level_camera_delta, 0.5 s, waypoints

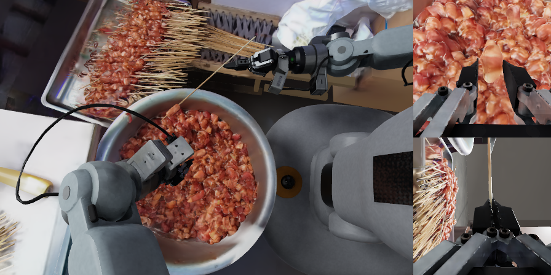R 53 629 302, -100 -1 -8, 0 -100 0, 2. L -43 658 76, 38 88 29, 61 -1 -79, 24. Camera 1076, 0 98 18, 100 0 0

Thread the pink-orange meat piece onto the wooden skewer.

R500500501500500500498 L437474531500491501497
